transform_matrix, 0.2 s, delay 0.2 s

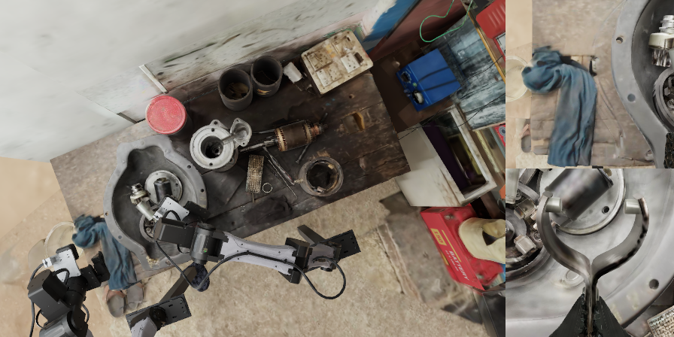R 299 58 251, 40 18 -90, 58 -81 9, 5. L 268 347 323, 48 0 -88, -1 -100 -1, 93. Camera 292 -147 1404, 5 -1 -100, -35 -94 0
right matrix: 0.712 0.577 0.400 0.299 0.555 -0.812 0.183 0.058 0.430 0.091 -0.898 0.251; gripper: 0.005
left matrix: 0.877 -0.011 0.480 0.268 -0.014 -1.000 0.002 0.347 0.480 -0.009 -0.877 0.323; gripper: 0.093

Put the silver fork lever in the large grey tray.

right matrix: 0.701 0.630 0.334 0.304 0.575 -0.776 0.257 0.112 0.422 0.012 -0.907 0.207; gripper: 0.000
left matrix: 0.877 -0.011 0.480 0.268 -0.014 -1.000 0.003 0.347 0.480 -0.009 -0.877 0.323
